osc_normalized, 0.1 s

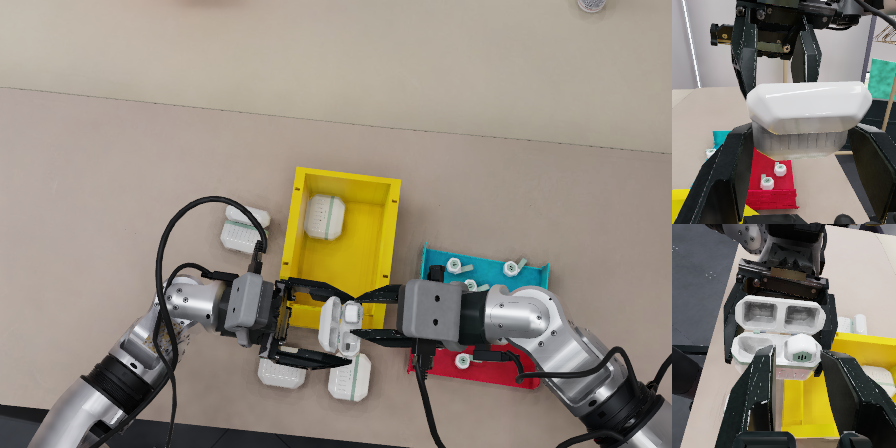R 266 14 181, -1 88 -48, 99 7 11, 24. L 253 28 158, -3 -99 12, -100 3 1, 53. Camera 107 15 1005, 29 4 -96, 15 -99 0

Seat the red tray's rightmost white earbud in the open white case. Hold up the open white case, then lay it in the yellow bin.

[0.006, -0.016, 0.005, -0.004, -0.001, -0.001, 0.24, 0.000, 0.000, 0.000, 0.000, 0.000, 0.000, -0.13]
